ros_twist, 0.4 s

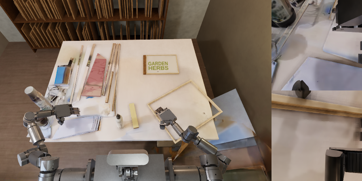R 456 -256 22, -4 3 -100, -100 3 4, 124, tips -65 -31 153, -104 -171 146, -80 -192 142, -6 -90 64. L 475 536 84, -13 40 -91, 77 -54 -35, 124, tips -62 50 146, -93 190 127, -71 215 121, -11 105 33. Camera -82 -39 1335, 54 0 -84, -1 -100 -1

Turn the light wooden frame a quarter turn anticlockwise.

right_twist: {linear: {x: -0.048, y: -0.031, z: 0.003}, angular: {x: 0.00, y: 0.00, z: 0.26}}
right_gripper: {position: 0.124}
right_thumb: {thumb_x: -0.001, thumb_y: 0.003, thumb_z: 0.001}
right_index: {index_x: 0.000, index_y: 0.000, index_z: 0.000}
right_middle: {middle_x: 0.000, middle_y: 0.000, middle_z: 0.000}
right_ring: {ring_x: 0.000, ring_y: 0.000, ring_z: 0.000}
left_twist: {linear: {x: 0.000, y: 0.000, z: 0.000}, angular: {x: 0.00, y: 0.00, z: 0.00}}
left_gripper: {position: 0.124}
left_thumb: {thumb_x: 0.000, thumb_y: 0.000, thumb_z: 0.000}
left_index: {index_x: 0.000, index_y: 0.000, index_z: 0.000}
left_middle: {middle_x: 0.000, middle_y: 0.000, middle_z: 0.000}
left_ring: {ring_x: 0.000, ring_y: 0.000, ring_z: 0.000}
